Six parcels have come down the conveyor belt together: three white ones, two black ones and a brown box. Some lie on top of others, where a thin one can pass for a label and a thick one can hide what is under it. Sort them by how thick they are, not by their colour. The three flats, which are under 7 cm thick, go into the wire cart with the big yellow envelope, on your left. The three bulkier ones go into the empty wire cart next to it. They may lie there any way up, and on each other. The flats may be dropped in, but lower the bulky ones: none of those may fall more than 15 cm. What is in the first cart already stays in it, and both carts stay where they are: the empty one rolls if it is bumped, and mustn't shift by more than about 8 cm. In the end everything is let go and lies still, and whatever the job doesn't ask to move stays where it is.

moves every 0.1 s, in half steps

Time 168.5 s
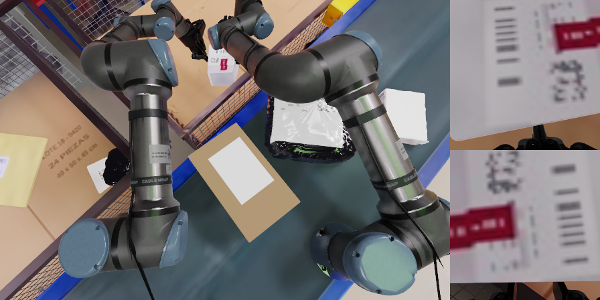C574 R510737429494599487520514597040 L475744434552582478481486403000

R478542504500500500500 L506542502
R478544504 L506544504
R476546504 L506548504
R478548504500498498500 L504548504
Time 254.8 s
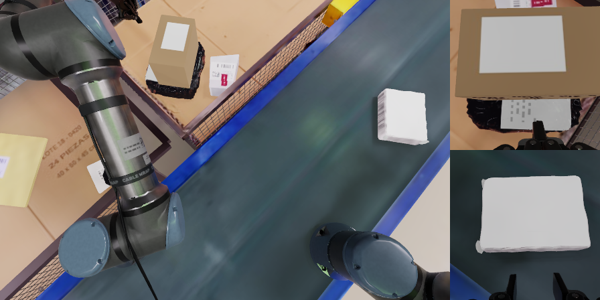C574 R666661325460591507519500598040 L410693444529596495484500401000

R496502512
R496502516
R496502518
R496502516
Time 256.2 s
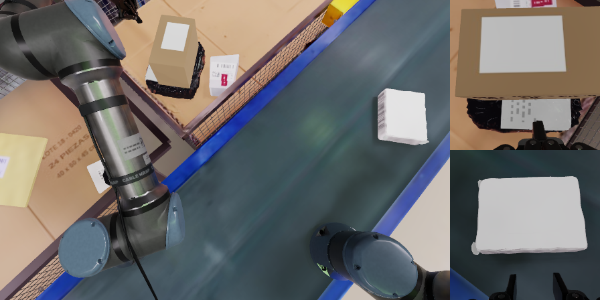C574 R665661326460591507519501598040 L410693444529596495484500401000

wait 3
L516498502
L566492506
L642484511500500502500
L734470509502500504500
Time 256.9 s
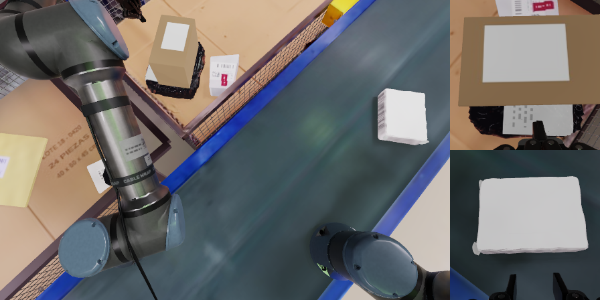C574 R665661326460591507519501598040 L417692445529596495484500401000

L710474505
L784466491
L720474487
L798462467
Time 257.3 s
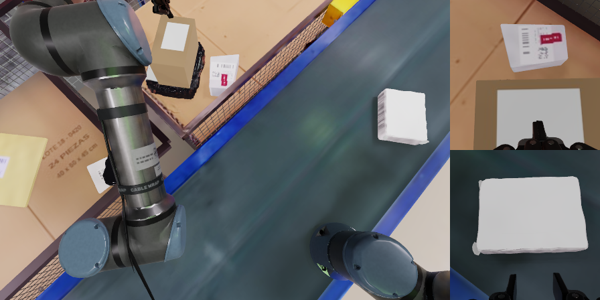C574 R665661326460591507519501598040 L446689446527596496484501401000

L736470469
L824458437502500500500
L754468445
L842454401
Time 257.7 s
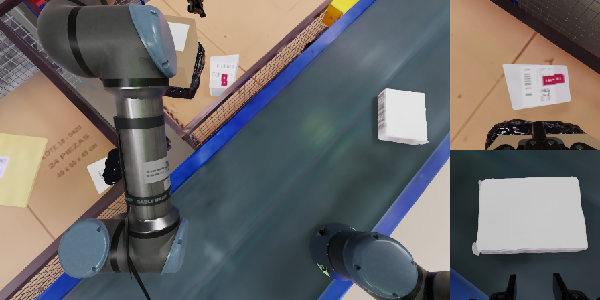C574 R665661326460591507519501598040 L480684440527596497484501401000

L766464415
L700474431
L768462385502502498500
L708472405
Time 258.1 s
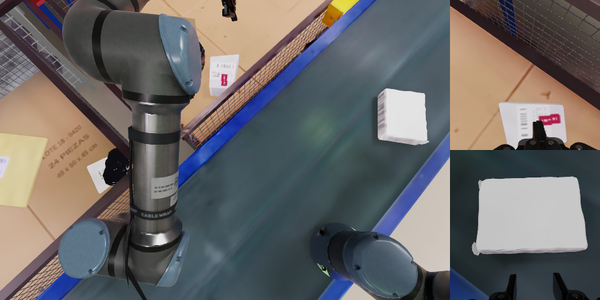C574 R665661326460591507519501598040 L510680430527596497484502401000

L809454337500502496500
L746464365
L686472393
L741462335500500494500
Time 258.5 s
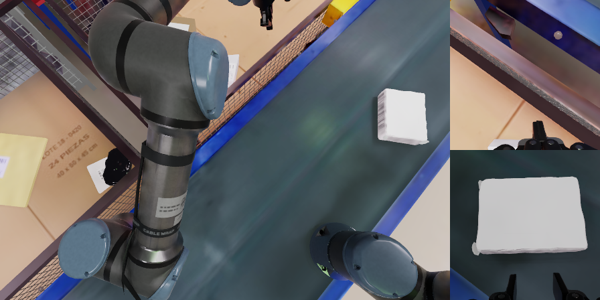C574 R665661326460591507519501598040 L540676415528596497483502401000

L686470367
L761456289498500492500
L705466327
L652474367
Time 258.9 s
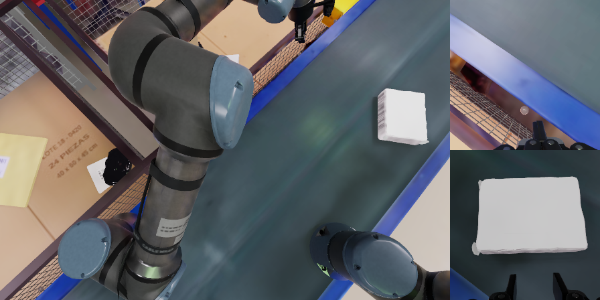C574 R665661326460591507519501598040 L566671395531595497483503401000

L687466313498502494500
L643474353
L689462285496502494500
L647470327
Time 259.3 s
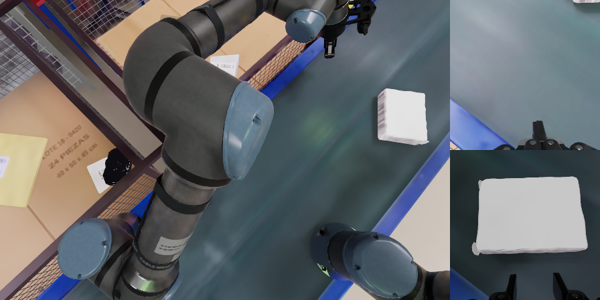C574 R665661326460591507519501598040 L583668379533594497483503402000

L667464283496502494500
L623472332496500496500
L629470308496500494500
L617470312496500494500
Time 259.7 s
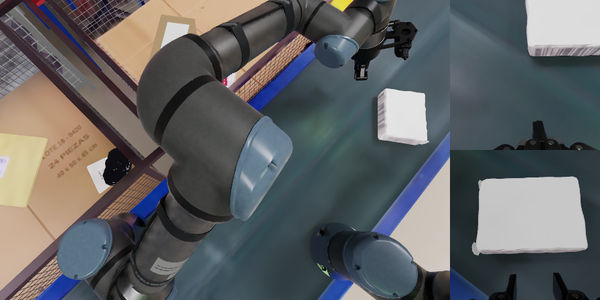C574 R665661326460591507519501598040 L601664356535594495482501402000

L597476336496502496500
L566482380
L540490424
L520494458
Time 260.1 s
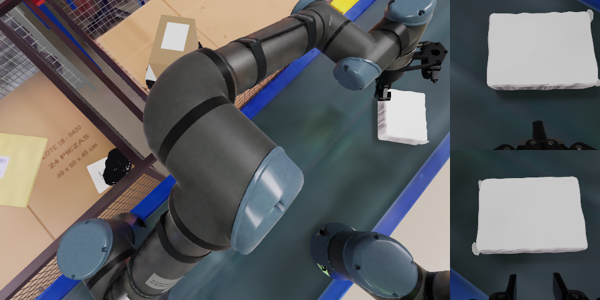C574 R665661326460591507519501598040 L613661338536593494482500402000

L508498478
L504500488
L500500494
hold
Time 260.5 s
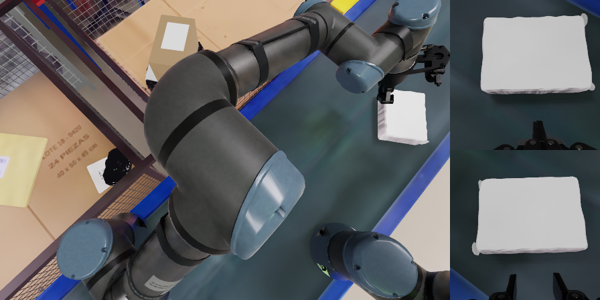C574 R665661326460591507519501598040 L614661336536593493481500402000

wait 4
R500512500 L500512502
R502524498 L502524500
R502536498 L502536500
R502544498 L502546500
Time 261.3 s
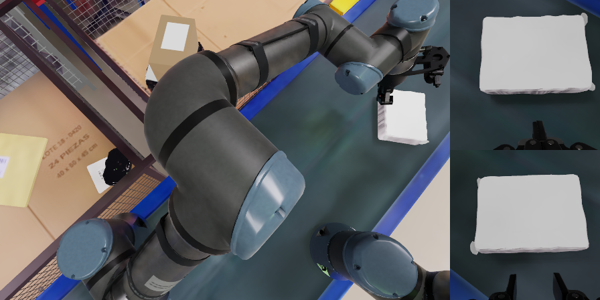C574 R665663326460591507519501598040 L614662336536593493481500402000

R502548498 L502554498
R504550498 L504556498
R504550496500498500500 L504556496
R504552496 L504556496500498500500
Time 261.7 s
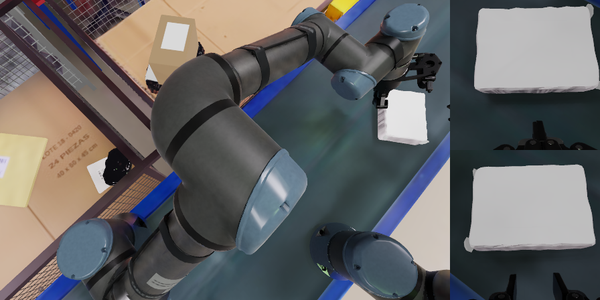C574 R666669326460591507518501598040 L614668336537593493481500402000

R502542496 L502548496
R502542498 L504548496
R500542498 L504548496
R500544498 L506550496
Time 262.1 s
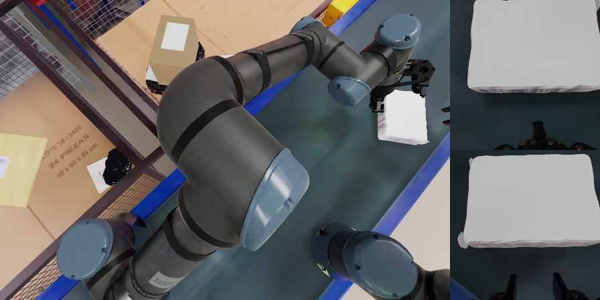C574 R666673326460591507518500598040 L614672335537593494482501402000

R498546498 L506552496
R498546498 L506552498
R498544498 L506550498
R498536498 L504542498
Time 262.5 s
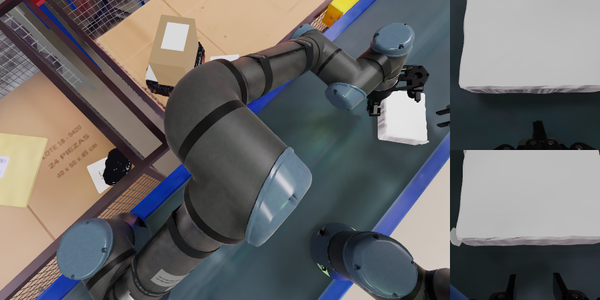C574 R666679326460591507518500598040 L615678335537593494482501402000

R492528500 L510534496
R486520500 L516526496
R482514502 L520520494
R478510504 L524514496
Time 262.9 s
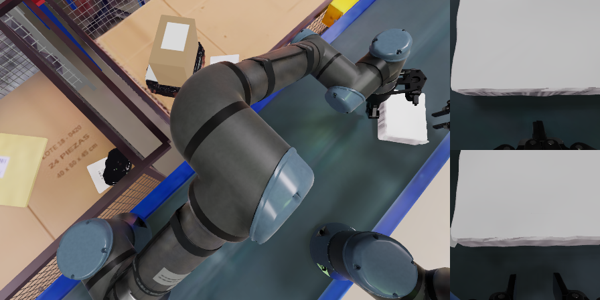C574 R665682326460591507518500598040 L616681335537593494482500402000

R478508504 L522512496
R480506504 L520510496
R482502504 L518508496
R482500504 L516506496
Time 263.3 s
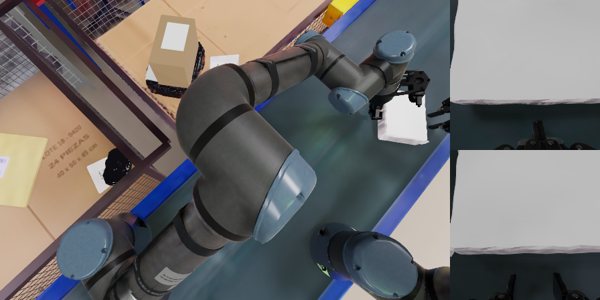C574 R663683326460591506518501598040 L619682334537593494482500402000

R484498504 L516506496
R484498504 L514504496
R486498504 L514504498
R488498504 L512504498
